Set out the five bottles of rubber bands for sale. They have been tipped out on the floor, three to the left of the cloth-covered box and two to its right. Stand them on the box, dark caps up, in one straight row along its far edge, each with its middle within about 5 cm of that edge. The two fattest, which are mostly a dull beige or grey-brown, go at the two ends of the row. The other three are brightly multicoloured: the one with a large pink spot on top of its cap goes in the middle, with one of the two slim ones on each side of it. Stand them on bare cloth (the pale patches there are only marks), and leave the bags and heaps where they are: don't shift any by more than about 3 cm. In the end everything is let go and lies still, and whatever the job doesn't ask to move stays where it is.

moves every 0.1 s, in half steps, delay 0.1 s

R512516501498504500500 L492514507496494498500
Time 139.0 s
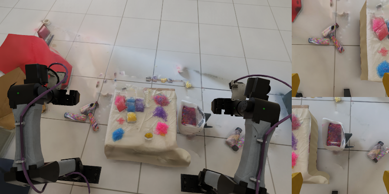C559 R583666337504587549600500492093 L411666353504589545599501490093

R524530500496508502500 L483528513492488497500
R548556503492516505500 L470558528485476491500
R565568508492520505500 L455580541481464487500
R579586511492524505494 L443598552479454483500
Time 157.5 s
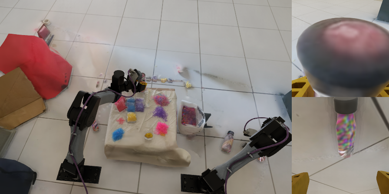C559 R671765317524593474575499566077 L499718410583530546549497413047

R504544500494500498500 L507476512518502493500
R504544500494500498500 L505478510516502493500
R502540500 L503476510514500493500
R500528500 L503478510514500493500
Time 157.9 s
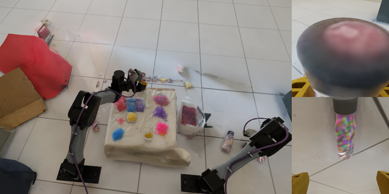C559 R672767317525593473575499566077 L500717410584528546548499412047

R500512504 L503480508512500495500
R500502506 L503482508512500495500
R500498504 L503482508510500495500
L503482508510500495500
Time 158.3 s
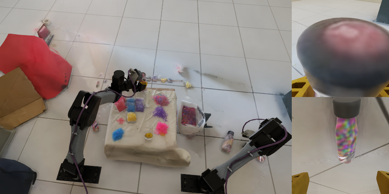C559 R672770317525593472575500566077 L500717411584528546548499412047

L503482508510500495500
L503482508510500495500
L503482508510500495500
L503484508510500495500
L500488506508500495500
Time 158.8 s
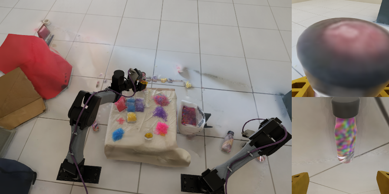C559 R672770318526592472575500566077 L500716411585526546548500412047

L500494502
hold
hold
hold
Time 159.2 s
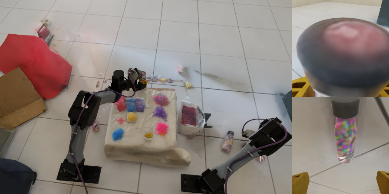C559 R672770318526592472575500566077 L500715411585524547548502412047

hold
hold
L498504500
L498504500
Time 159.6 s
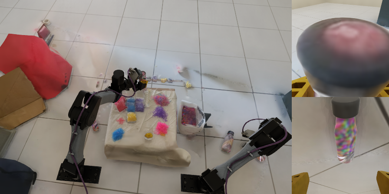C559 R672770318526592472575500566077 L500714412585523547548503412047

L498504500
L498504500
L498504500
L500504504490500501500
L501504508482500501500
L501510508480500501500
L500520504480498503500
L498532498482498503500
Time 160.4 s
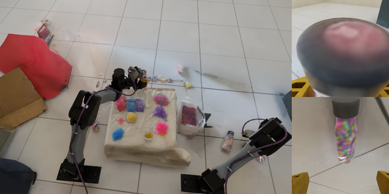C559 R672770317526592472575500566077 L501713413586523546547501412047

L496538496482498505500
L494538498484498503500
L496532498486498503500
L496530498486498503500
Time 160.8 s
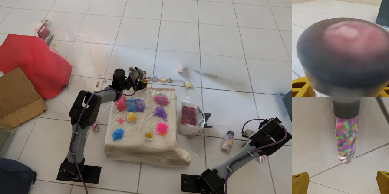C559 R672770317525592472575500566077 L501716413585526545547498412047

L496530498486498503500
L496528498486498503500
L496530498486498503500
L496530498486498503500
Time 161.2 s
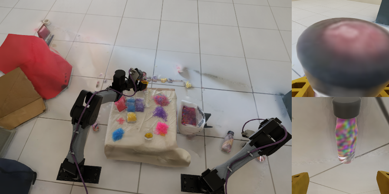C559 R672770317525592472575500566077 L501719412585527545547497412047

L496530498486498503500
L496536496486498505500
L500500500500500500500
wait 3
L498502500500500500529
L500502500500500500529
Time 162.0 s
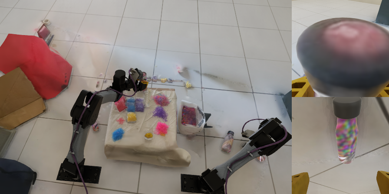C559 R672770317525592471575500566077 L501719413585527545547497412052

L500504500498500500517
L498506500
L498508500
L500508498
L483504489
L467500482
L436494464492496503500
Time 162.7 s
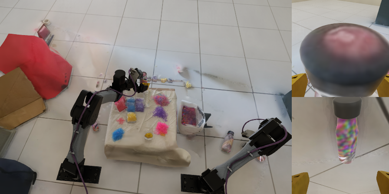C559 R672770317525592471575500566077 L501718412586526545547498412075

L405482454486492505500
L377454456476476506500
L367432463470464508500
L371448458457456511500
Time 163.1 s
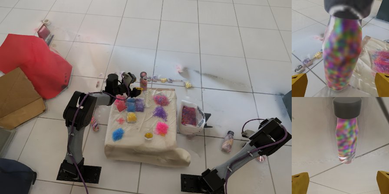C559 R672770317525592471575500566077 L488720406582532546552490415075

L373480458445448514500
L369518454433442516500
L360542449427438519500
L354552441425436521500
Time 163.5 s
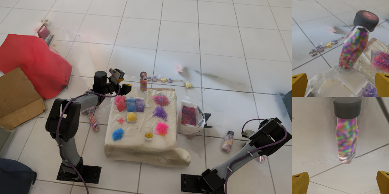C559 R672770317525593471575500566077 L472711402570544556568479430075

L349552434425434521500
L349558426427434521500
L348564418427434521500
L352578412427434521500
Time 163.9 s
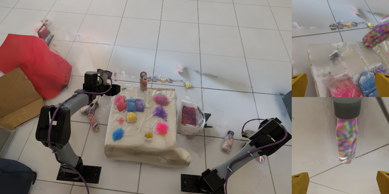C559 R672770317525593472575500566077 L455715399553562558584469456075

L353584405427436523500
L361594403429438523500
L367602402431438525500
L379618404433442524500
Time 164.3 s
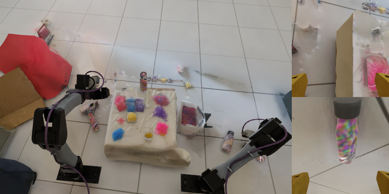C559 R672770317525593472575500566077 L433726392529583548595469495075

L391640403431446525500
L403660400429450525500
L411660400433452524500
L422644407441458524500
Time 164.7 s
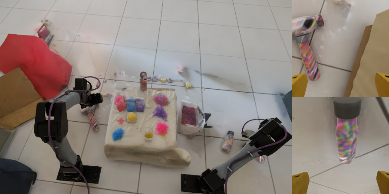C559 R672770317525593472575500566077 L419744385513594530595479524075

L430628416449464523500
L443604432461472521500
L453586449471478518500
L464546466483484515500
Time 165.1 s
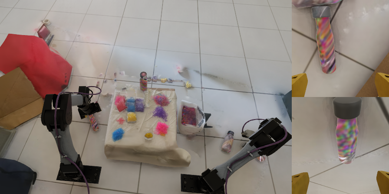C559 R672770317525593472575500566077 L412765376503599510591493540075

L470520476489488513500
L475502480491490511500
L476500477491492511500
L476500473489492509500
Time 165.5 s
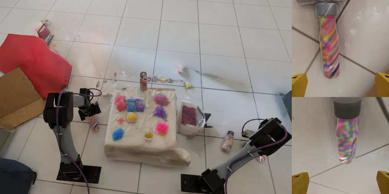C559 R672770317525593472575500566077 L411769376501600509590495543075

L478500469487494509500
L478502467487494509500
L478500467487494509500
L478502467487494509500
L478500467487494509500
L478502467487494509500
L478502467487494509500
L478502467487494509500
L478502467485494509500
L478502465485494509500
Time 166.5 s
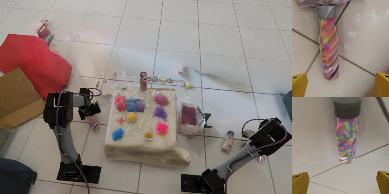C559 R672770317525593472575500566077 L411769377501599510590495543075

L482500469486494507500
L486502469486494507500
L486502469486496507500
L486502469486496505500
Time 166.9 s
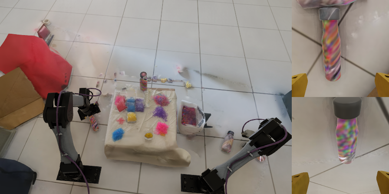C559 R672770317525593472575500566077 L410769377499599510590496544075

L488502469486496505500
L488502469486496505500
L488502469486496505500
L488502469486496505500
L488502469486496505500
L490500471488496505500
L492500474490498503500
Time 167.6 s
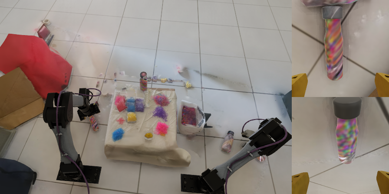C559 R672770317525593472575500566077 L409769376498600508589498545075

L497500482492498503500
L499500486
L499500488
L499500490
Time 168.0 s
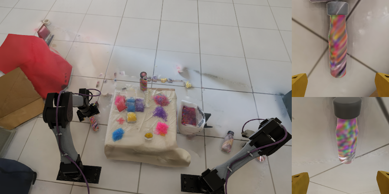C559 R672770317525593472575500566077 L408769374497600506589500546075

L499498490
L499498492
L502498494
L502498494
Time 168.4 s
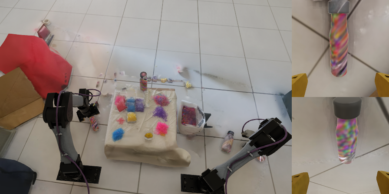C559 R672770317525593472575500566077 L408769374497600505589500546075

L500498494
R506518502 L498518498490500497500
R512536501500498500500 L494536500481502491500
R520564499 L492566501475502488500
R528592496500496500500 L495586488471502484500
R528594496 L503574480473504484500
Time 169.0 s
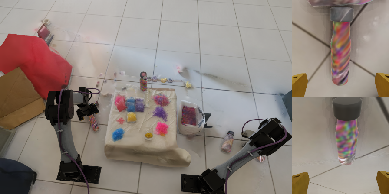C559 R672773318525593471575501566077 L405775377497600499588503548075

R530596492 L513574477477506483500
R541590487 L517574479483506483500
R545570489506498494500 L517558483489506487500
R539570485504498494500 L517558479491506487500
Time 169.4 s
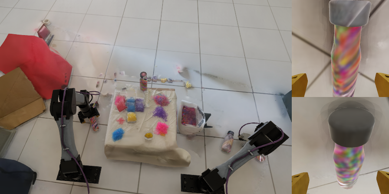C559 R674785317523593471574503567077 L404788375501599489588504548075

R533568486 L515554487495504490500
R533568490504498496500 L514552497499504490500
R529564488 L514550497501504492500
R523552486 L514536499501504492500
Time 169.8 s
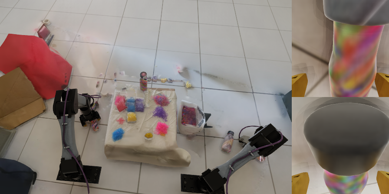C559 R676792315524593471574502567077 L405796373502599485588505547075

R521542491 L512524503503504492500
R520532495 L512524501503504492500
R516532493 L512524497503504492500
R511532491502498498495 L512524497501504492495
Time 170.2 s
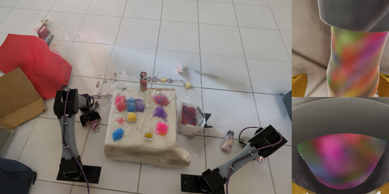C559 R678794314525593472574501568077 L405797373503599485588504547075

R511532491500498498495 L512524497501504492495
R511532491500498498491 L512524495502504494491
R509532489500500498491 L510522495502504494491
R511532489500500498491 L510522495502504496491
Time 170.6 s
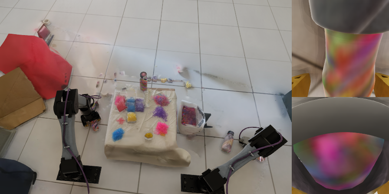C559 R678794315525593472573501568069 L406797374505599486588502547066

R509532489500500498491 L505522492500504498491
R509532489500500498491 L505522492500504498491
R509532489500500500491 L503522490498504498491
R509532489500500500491 L505522488498504498491
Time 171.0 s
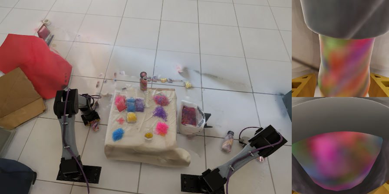C559 R678794315525593472573500568056 L406797374506599487588501547053

R509532489500500500491 L505522486498504498491
R507532488500500500491 L505520486498504498491
R505530488500500500491 L505520486498504498491
R505530488500500500491 L505522484498504498491
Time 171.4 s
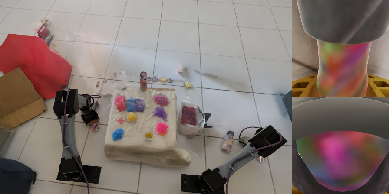C559 R679794315525593472573500568043 L406797375506599487588501547041

R505532488500500500491 L505522484498504498491
R505532488500500500495 L505522484498504498495
R505530488500500500495 L505522484498504498495
R505510488500500500495 L505500484498504498495
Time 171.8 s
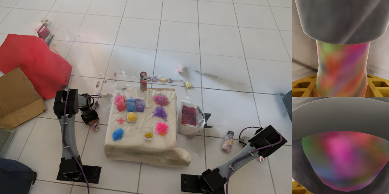C559 R679794315525593472573500568041 L406797375506599488588501547039

R505488488500500500506 L505478484498504498506
R505462488 L505452484
R505438486 L505426484
R511438491 L506428494
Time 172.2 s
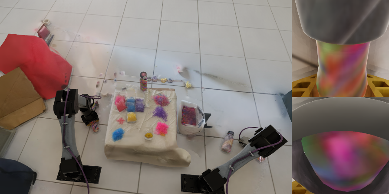C559 R677794314524593472573502568041 L406796372506599486588501547039

R524444496 L503434508
R526462498502500494500 L503452508
R518478493 L504466498
R513482491 L504468494
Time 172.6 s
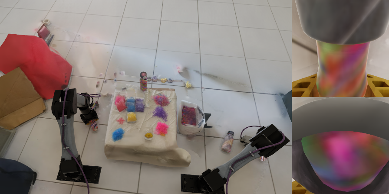C559 R677789314525593472573501568041 L406792373506599487588501547039

R516482493 L504468496
R516482493 L504468496
R516482493 L504468496
R516482493 L504468496
R516482493 L504468496
R516482493 L504468496
R516482493 L504472498
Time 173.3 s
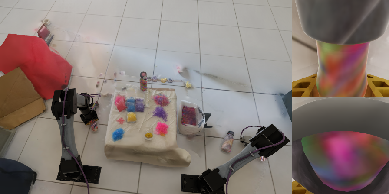C559 R677789314524593472573501568041 L406791373506599486588501547039

R516482495 L504478504
R512484499 L504490502
R508490501 L504498498
R504496504 L504500498
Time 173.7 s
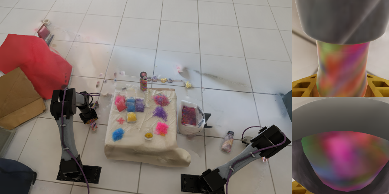C559 R679787313525593472574501568041 L406788373506599487589501546039

R504498502 L504500498
R504498502
R504498502
R504498502
R504498502
R504498502
R504498502
R504498502
R502498502
R504498502
R500480504502500500500 L502484502
R496462506 L502468502
R475436522508498501500 L509450507509504487500
R452422535516498505500 L515438515519508479500
